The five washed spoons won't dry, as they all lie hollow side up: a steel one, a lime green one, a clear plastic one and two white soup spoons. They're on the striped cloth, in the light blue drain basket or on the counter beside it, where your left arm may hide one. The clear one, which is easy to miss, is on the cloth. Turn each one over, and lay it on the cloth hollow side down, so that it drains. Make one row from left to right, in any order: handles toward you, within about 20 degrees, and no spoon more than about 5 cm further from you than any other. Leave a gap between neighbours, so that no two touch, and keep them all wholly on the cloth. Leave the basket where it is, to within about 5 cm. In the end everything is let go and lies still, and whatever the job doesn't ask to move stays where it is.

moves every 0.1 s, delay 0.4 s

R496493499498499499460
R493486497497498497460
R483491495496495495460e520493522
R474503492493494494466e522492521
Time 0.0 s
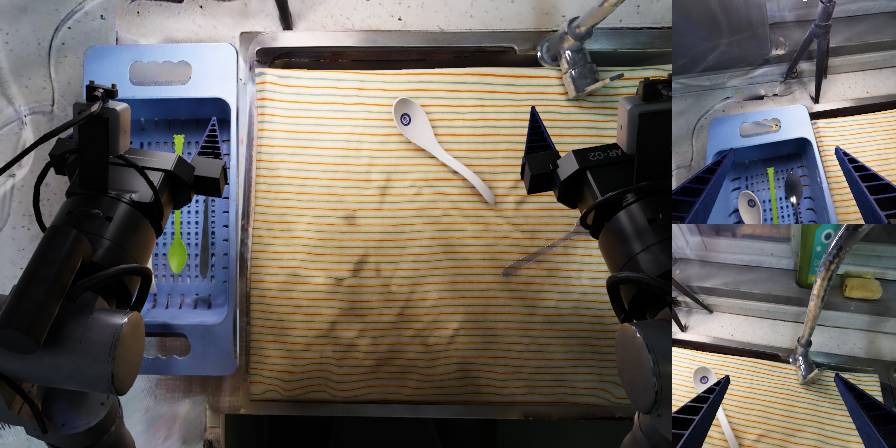C587 R556675283487556581599501515104e567671178 L449680284512561578599500485103e436672178

R471513490492492493479
R472518492492492494491
R477522492491493494500e511493516
R479521493491493494500e516491518
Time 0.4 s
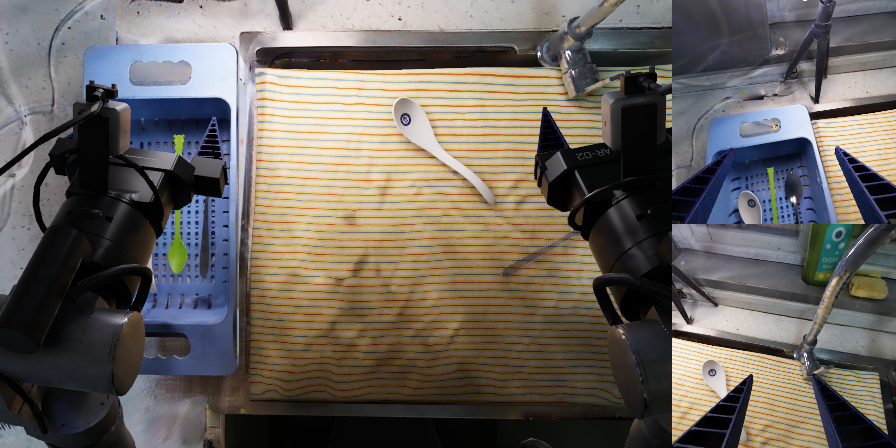C587 R551673281486562577598498519052e571670184 L449680284512561578599500485103e436672178

R483521493491492494500
R483520494491492495500
R486519495492492494500e509490518
R487518495492492495500e512488520
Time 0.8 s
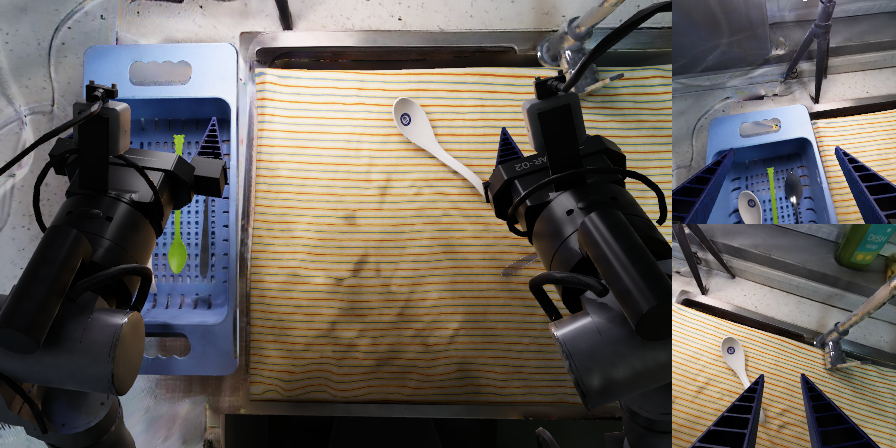C587 R541679278484571569596494529038e574668190 L449680284512561578599500485103e436672178

R491517496492492495500
R491516496491492495500
R493515497491492495500e505487520
R493514498492492496500e509485520
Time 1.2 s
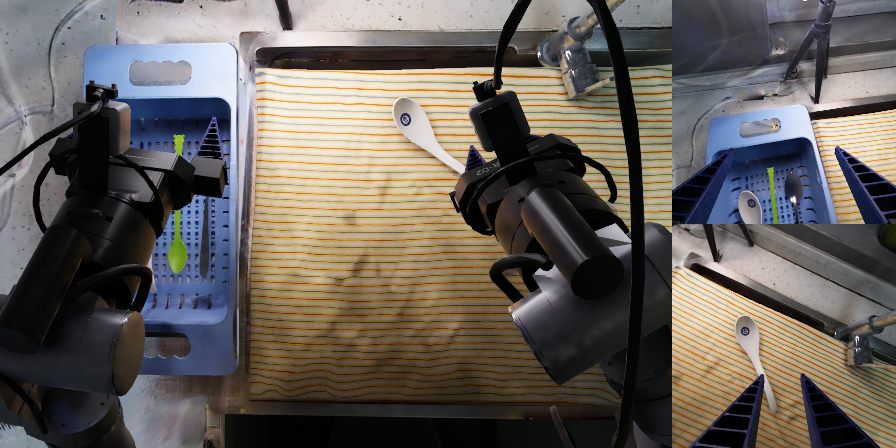C587 R534687275482580557591491541037e576664197 L449680284512561578599500485103e436672178

R497513499492492496500
R496513498492492496500
R498512499492492496500
R497511498492492497500e508482520
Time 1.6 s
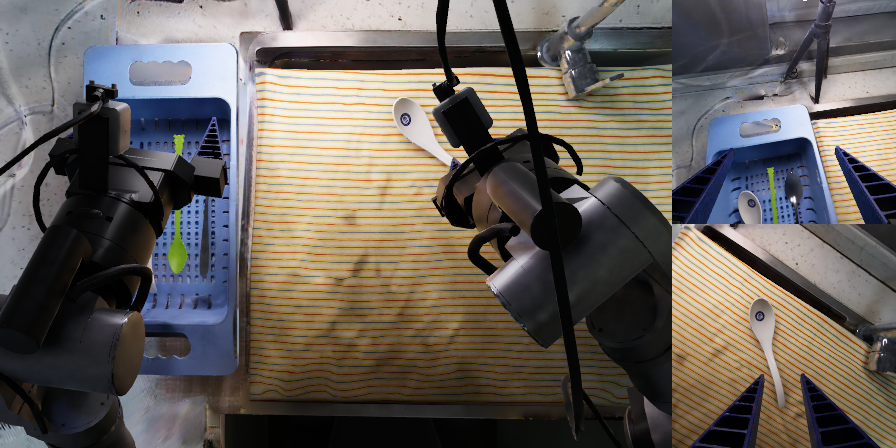C587 R530694273482588543584491554037e578660205 L449680284512561578599500485103e436672178

R499507499495496498500e513481517
R502505501496496497500
R499506500494494498500
R500506500494495499500
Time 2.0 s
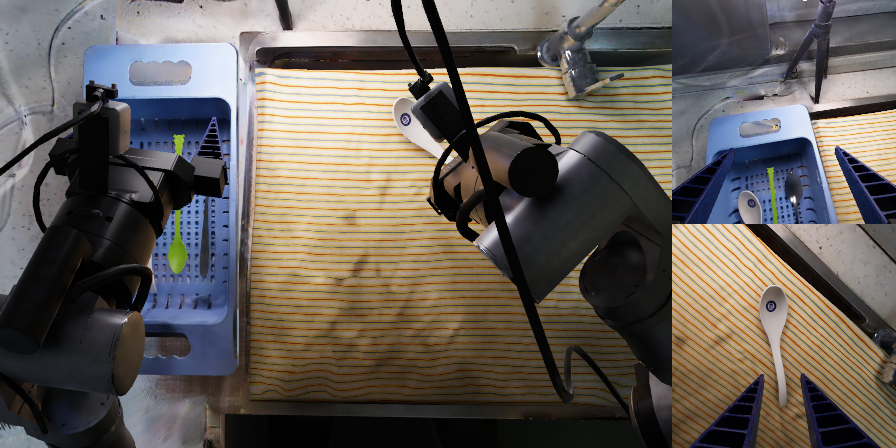C587 R528699272481593530576494565037e578656211 L449680284512561578599500485103e436672178

R500506499496496499500e507485511
R500506500497497499500e509483511
R503506501498498498500
R501503500
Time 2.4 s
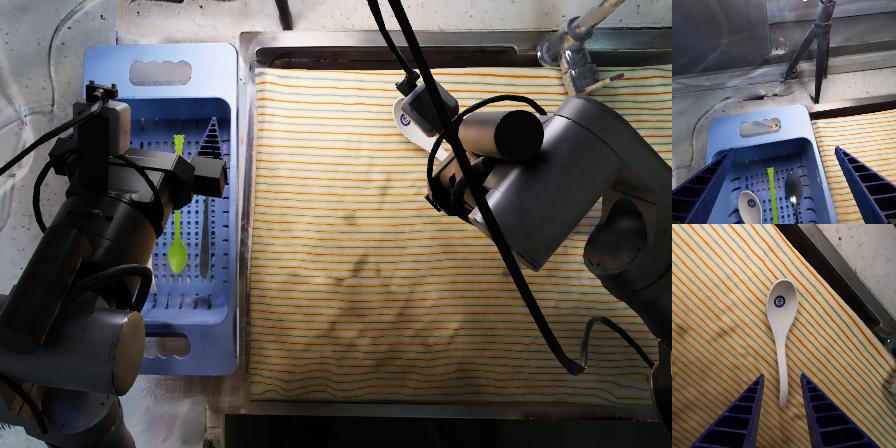C587 R527701272482596522571498571037e581650216 L449680284512561578599500485103e436672178

hold
hold
hold
hold
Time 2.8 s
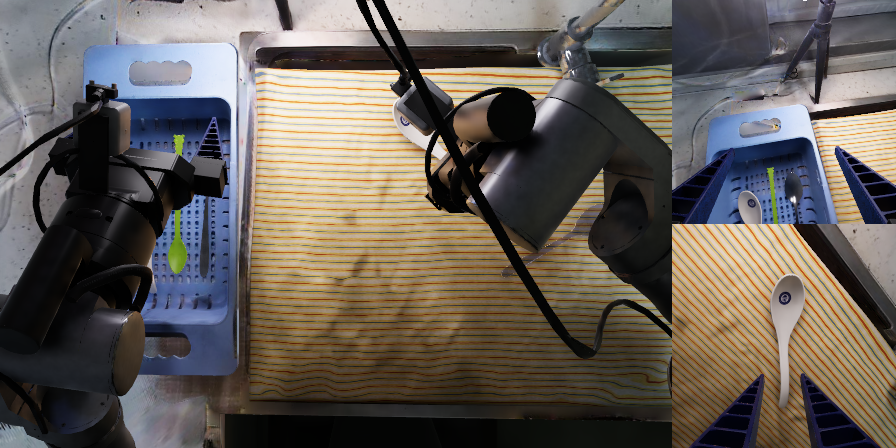C587 R527703272482597517568500574037e582646219 L449680284512561578599500485103e436672178

R500503500
R500505501
R499506501
R500507501e505493504
R500507501e506491504
R503505502
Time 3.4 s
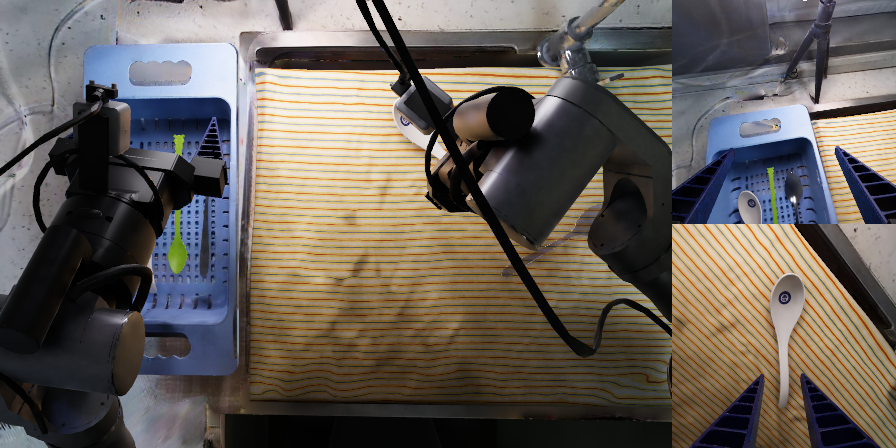C587 R527704272482597517567500574037e582646220 L449680284512561578599500485103e436672178

R500505501
R500506501
R500506501
R500507501e502496502
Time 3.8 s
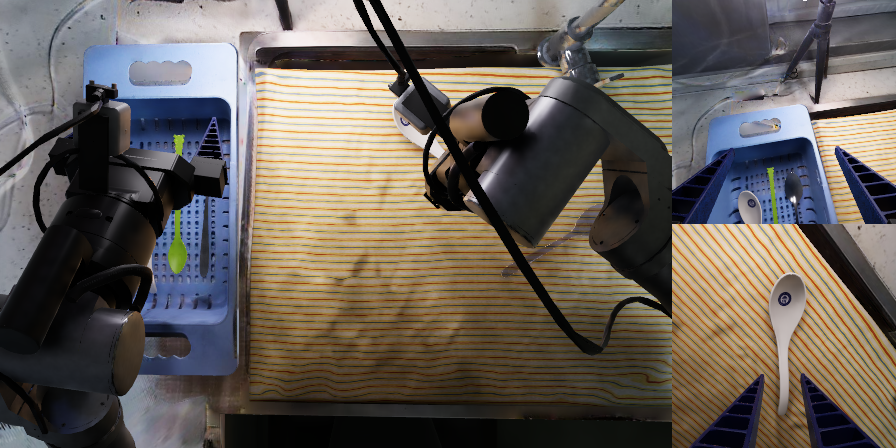C587 R527706272482597517567500574037e584644220 L449680284512561578599500485103e436672178

R500507501e502495502
R502505501
R501505501
R500506502500501500500
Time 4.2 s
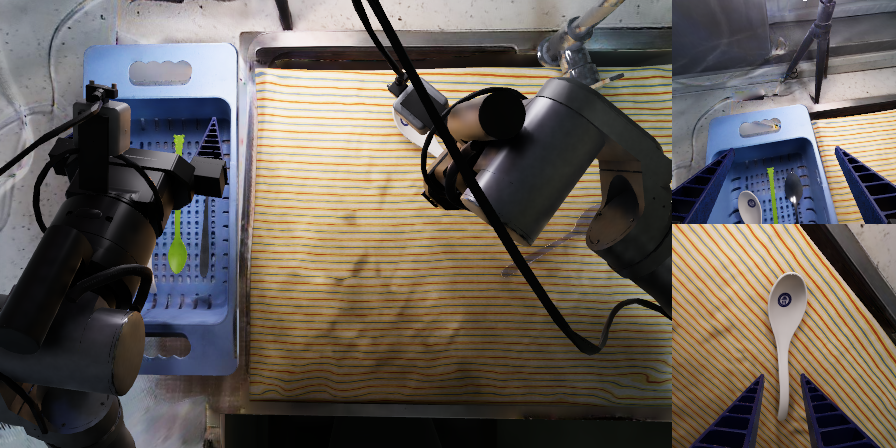C587 R527708273482597517567500574037e583644220 L449680284512561578599500485103e436672178

R500507501
R500507500
R501507500
R501506500
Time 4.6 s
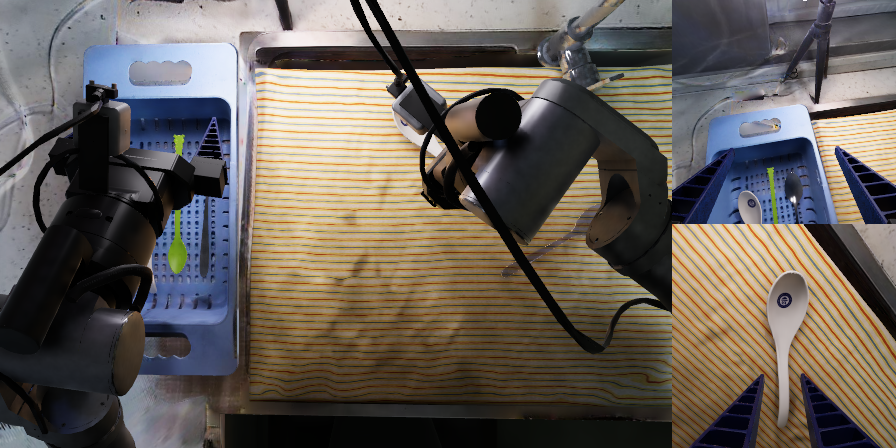C587 R527710273482597517567500574037e584644221 L449680284512561578599500485103e436672178

R501505499
R500505500
R500505500
R501505500
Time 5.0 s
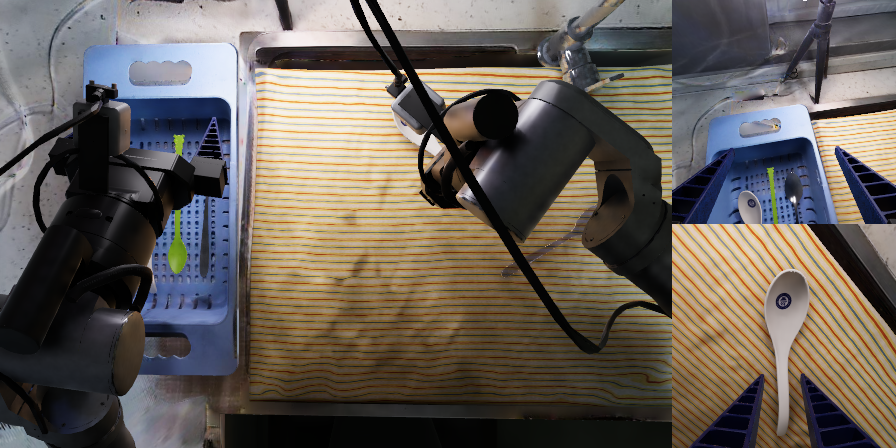C587 R526713273482597517568500573037e583644220 L449680284512561578599500485103e436672178

R501505500
R501505499
R500505499
R500505500
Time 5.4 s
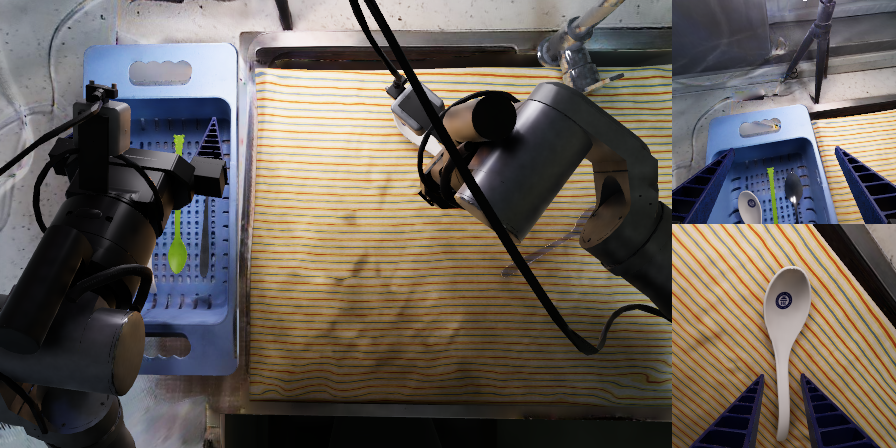C587 R526714273482597517568500573037e583645220 L449680284512561578599500485103e436672178

R500504500
R501505500
R501505500
R500500500
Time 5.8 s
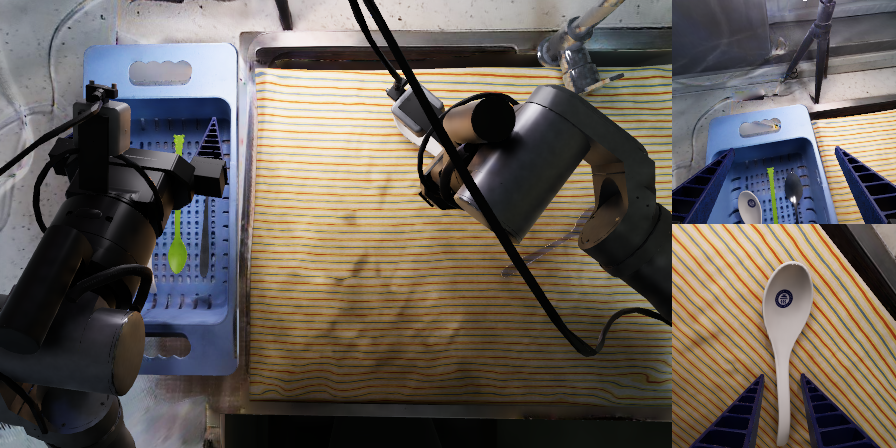C587 R526716273482597517568500573037e583645220 L449680284512561578599500485103e436672178

R500500500
hold
hold
R501499500
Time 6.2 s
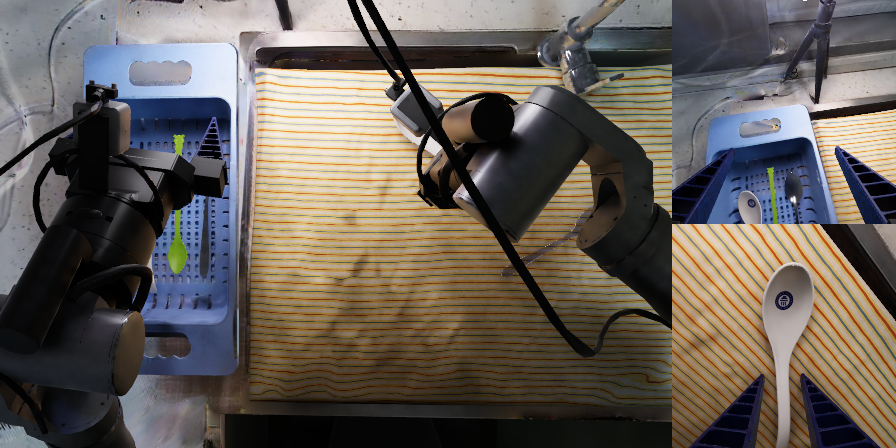C587 R526716274482597517568500574037e583646220 L449680284512561578599500485103e436672178

R501498500
R500498500500500500463
R500498500500500501463
R500498500500500501477
R500498501501500500489
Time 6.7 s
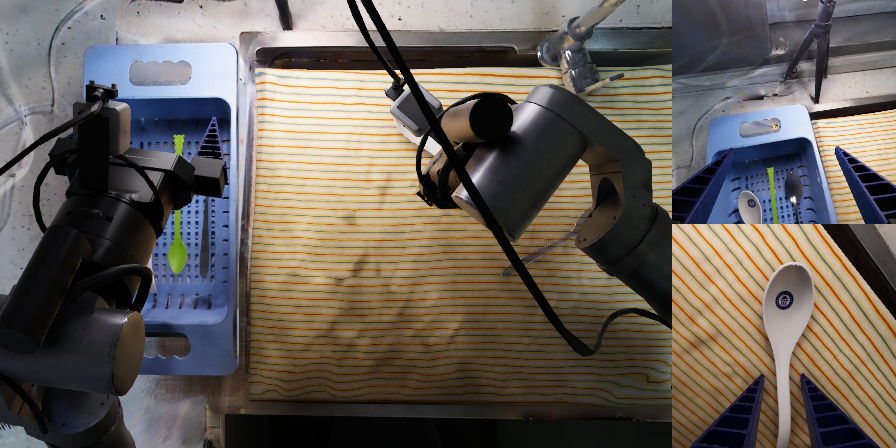C587 R526716273482597517568500573037e582646220 L449680284512561578599500485103e436672178

R498499500501499500489
R499500500500499500489
hold
hold
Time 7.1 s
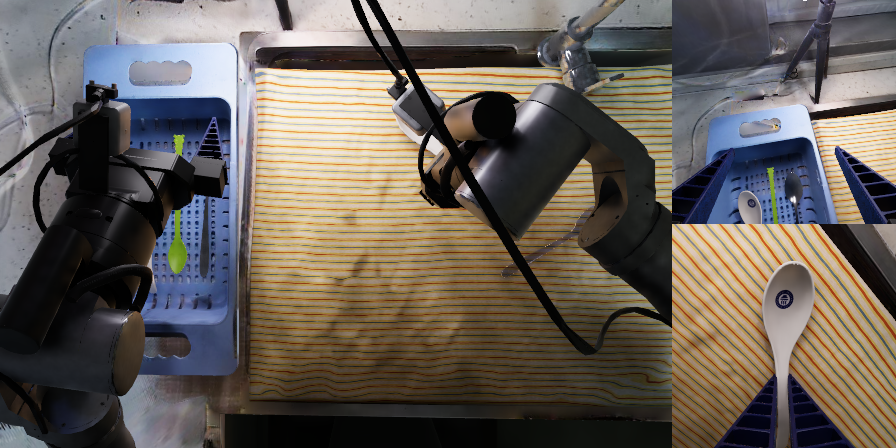C587 R527716274482597517568500573012e583645220 L449680284512561578599500485103e436672178

hold
hold
R500491500 L500500500500500500460
R500483500 L500500500500500500460
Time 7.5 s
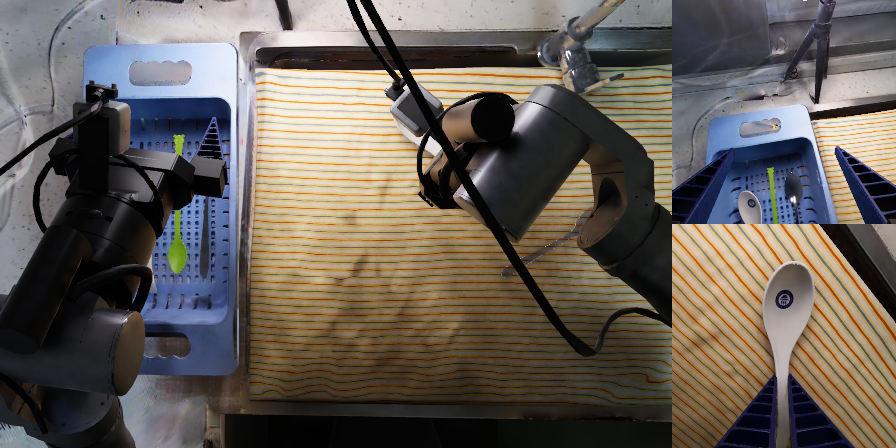C587 R526716273482597517567500574012e583645220 L449680284512561578599500485103e436672178

R499478501501502503490 L508498496500501496460e483497496
R498479500501504506490 L516496491500501492466e480496492
R498481499501507510490 L520495486500503488479
R497482498500509514490 L524494484500504483492
R496482498500509516490 L520494484499503481500e486496482
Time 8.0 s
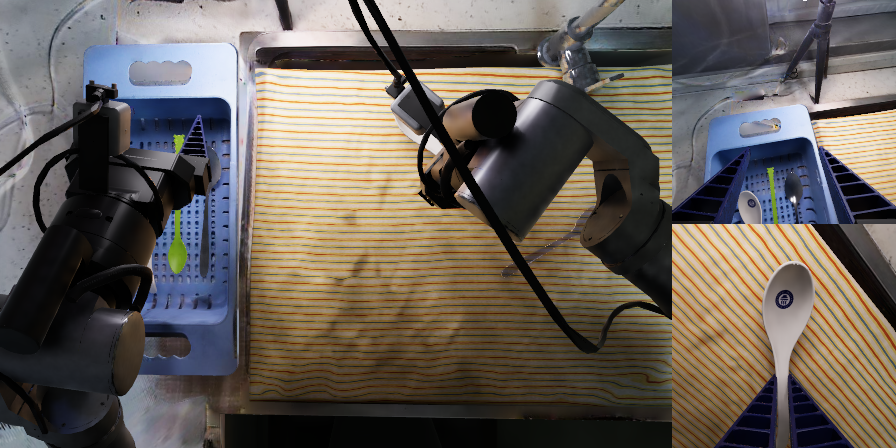C587 R526712273481597517568501573012e584644220 L449680283513561578599498485065e436672177

R496482498499509517490 L520494484498503481500e479494482
R495483497498509517490 L518495483497504483500
R496483497498510516490 L520493483497504483500
R494483496498509516490 L519493483497504482500
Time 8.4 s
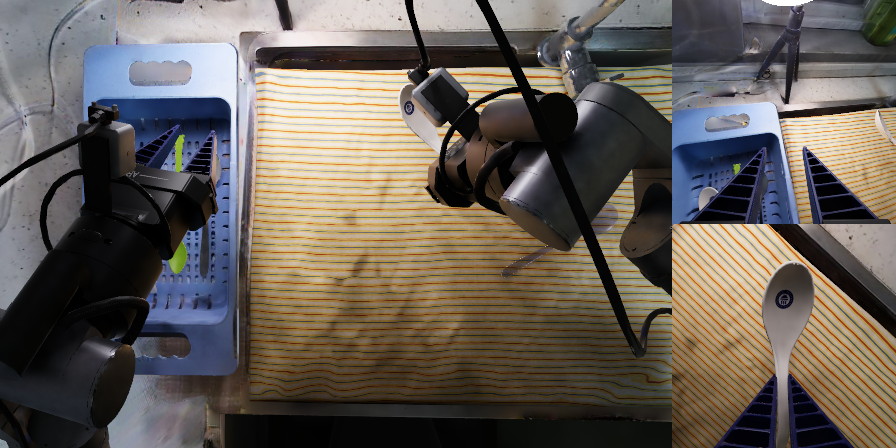C587 R525704273468593520575512566012e589645216 L459677278530557577595477480038e431671172

R494483497498508516490 L521493483496504482500e487493484
R494483497497508517490 L519496484495504483500e483492487
R494484496496508517490 L522497483494506484500
R493484496495507516490 L522496484493506483500
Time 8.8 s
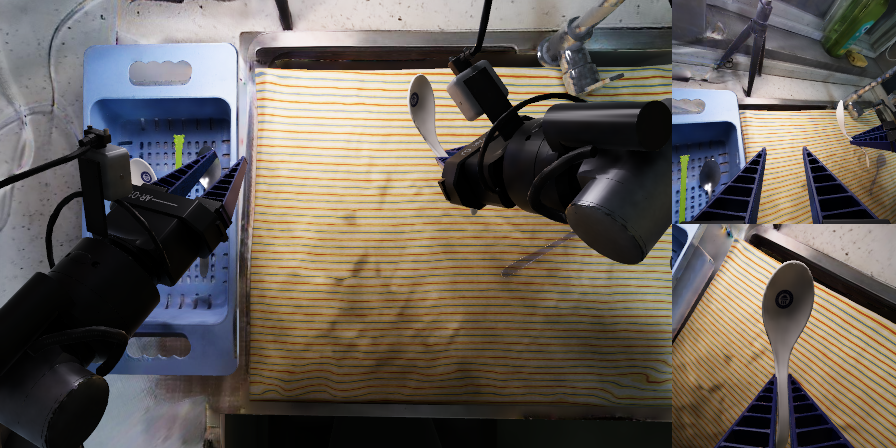C587 R522697272449583523577532555012e595648208 L468674270549549572584452475038e427670166

R491484496495507517490 L522495486493506483500
R492485497495507517490e494514482 L522496488493506484500e495498498
R493486496494506517490 L523496489493506484500e493498501
R492486496493505517490 L522499491492507485500
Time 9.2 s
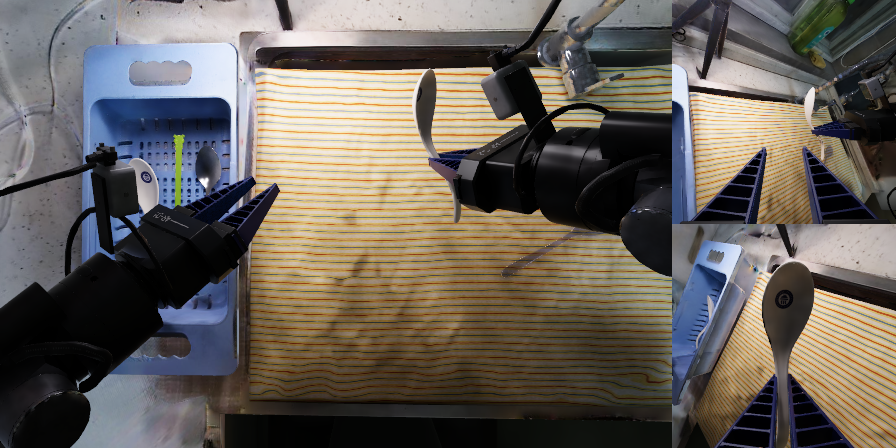C587 R519690271433570526572553544012e597651201 L478671263566540564567430474038e423668161

R493487497493505516490 L522499493491508485500
R492487497492505516490 L521498496491508485500
R492488498492504517490 L520499498491509485500
R491488498492503517490 L518500500491509486500e496501521
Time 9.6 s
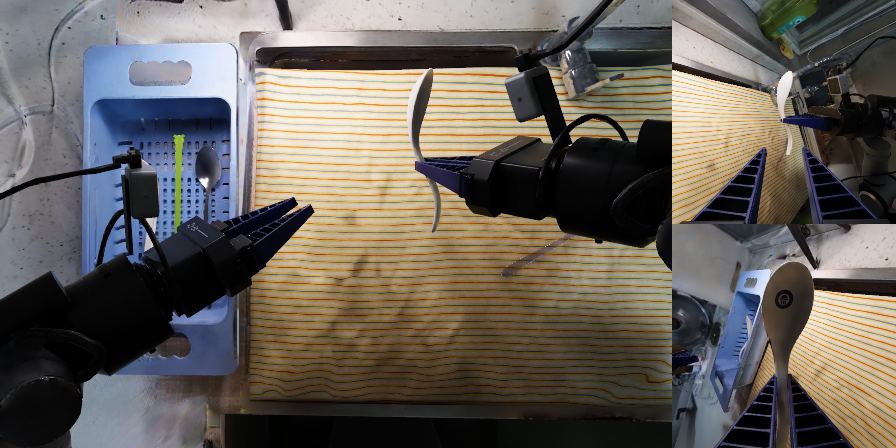C587 R515684269421555527561571534012e596656195 L486669258579529555548415476038e423668161

R491488498492503517490 L517500501490509487500e495500523
R491488498492503517490 L515501502490510488500
R491489498491502516490 L514500502490511487500
R490489499491501516490 L512501503493508491500
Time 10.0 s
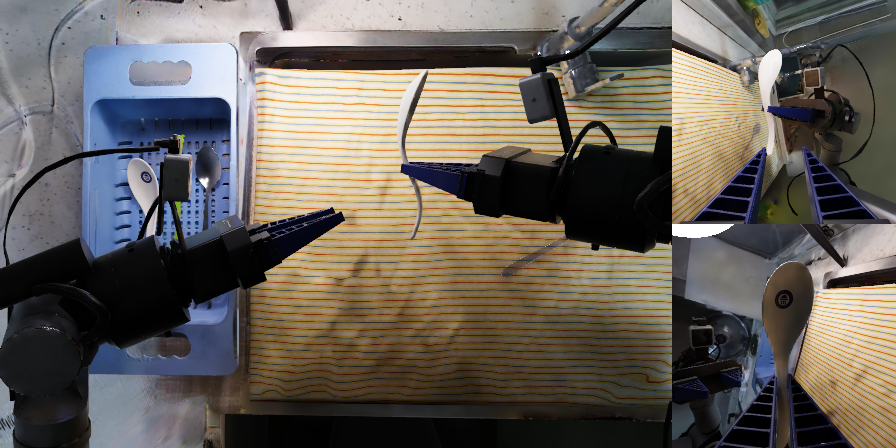C587 R510677267410534527540589521012e591660190 L496668256591515539522404485038e425669167

R491490499492500515490 L510502503496504495500
R495495499495500509490 L507500501497502497500e496498508
R496496499497500506490 L506500501e493497505
R495495499497499505490 L506501501
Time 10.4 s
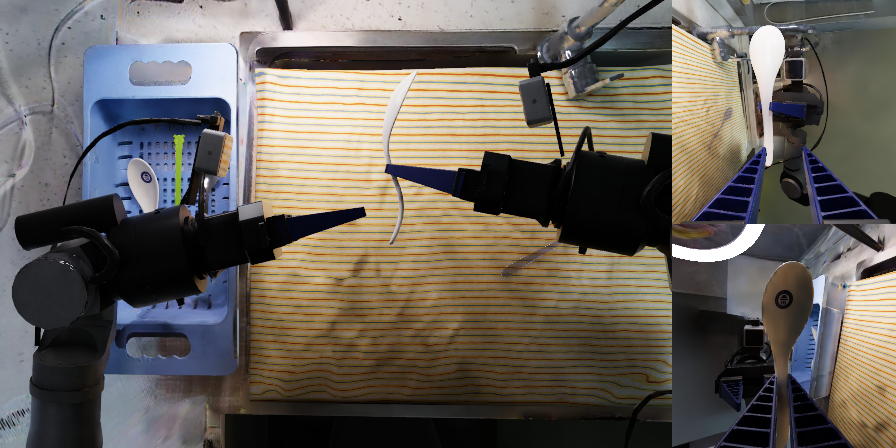C587 R506671266405514527517598509012e586664188 L502667256597502525503400497038e425669177

R496496499497499504490 L506500501
R496496499498500503490 L504500501
R498498499 L505500501
L506500501
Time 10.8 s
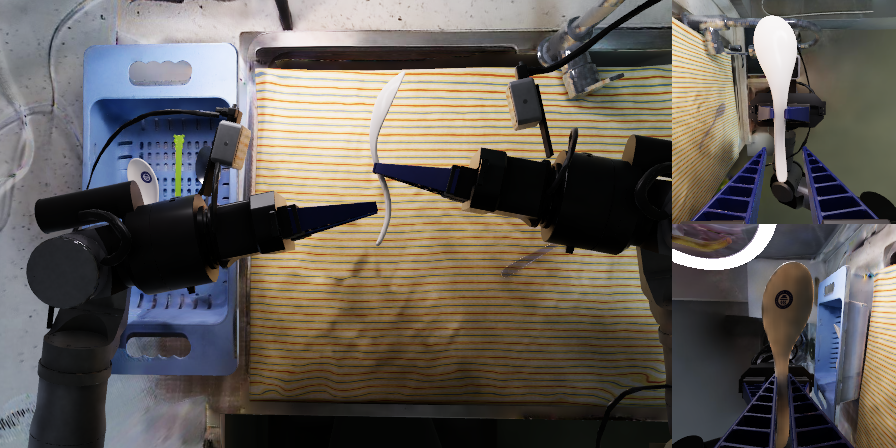C587 R503669266404503526504600502012e581666188 L505667257597500522500400501038e425669180

L506500501e496498504
L504500501501500500462e494497504
L503500500501501501462
L502500500500501500476
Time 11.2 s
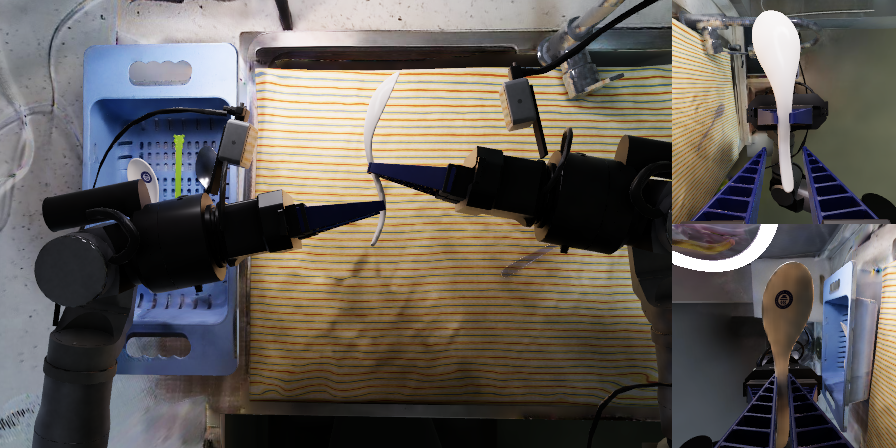C587 R502668266403500526500600500012e580666188 L506668257597500522500400500038e425669181

L501500501500500500490
L501500500500500500490
L501500500500500500490
hold
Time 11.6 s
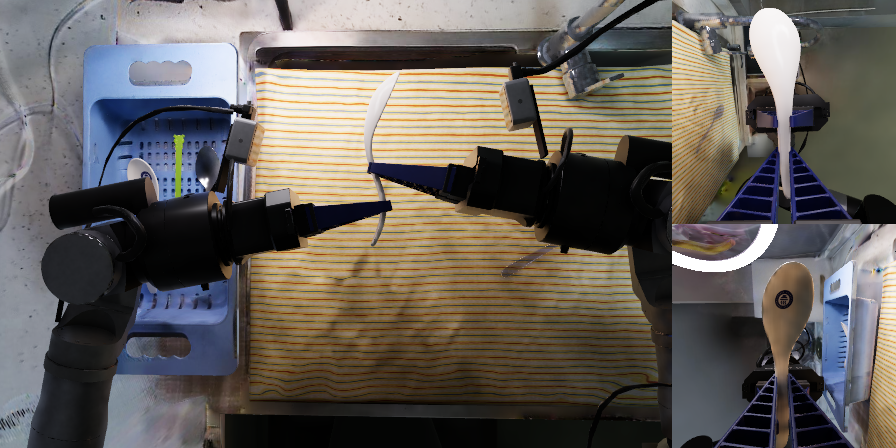C587 R502667266403500526500600500012e580666188 L508667258598500522500400500011e424669182

R499500499500499500518
R500500499500499500518
R509500498500500500522 L492500498
R518500497500501500510 L484500496
R528502495499501498505 L481504496501498506490
R532502493497500496500 L483508495502497512490
